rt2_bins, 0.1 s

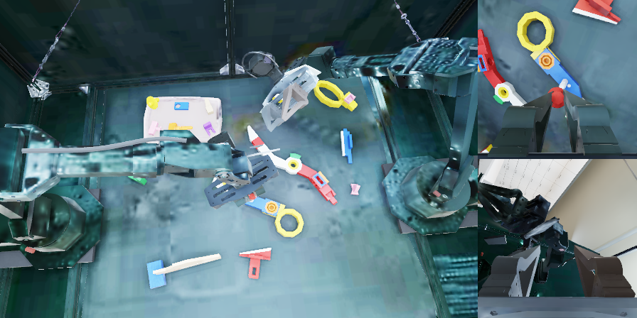R 130 -74 241, -82 47 32, 2 -53 84, 44. L 8 -12 129, -2 -25 -97, -35 91 -23, 13. Camera -168 27 795, 37 -3 -93, -9 -100 -1

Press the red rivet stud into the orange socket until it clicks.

0 128 128 128 128 128 128 50 127 119 121 124 149 159 255
